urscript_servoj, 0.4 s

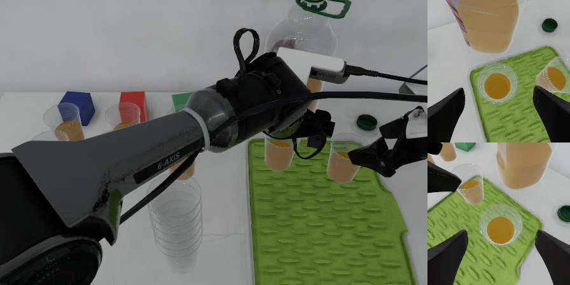R joints -8 102 -60 65 38 -97, 424 -234 107, 54 46 -70, 65 -76 0, 82. L joints -47 129 -116 21 45 -39, 449 -92 120, 59 -23 -77, -34 -94 1, 82. Camera 27 19 511, 70 0 -71, 0 -100 0
servoj([-0.1321, 1.7750, -1.0468, 1.1283, 0.6653, -1.6984]) # right
rq_move(20) # right
servoj([-0.8246, 2.2591, -2.0159, 0.3707, 0.7849, -0.6847]) # left
rq_move(20) # left

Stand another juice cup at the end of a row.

rq_move(19) # right
servoj([-0.8213, 2.2714, -2.0105, 0.3565, 0.7932, -0.6736]) # left
rq_move(18) # left
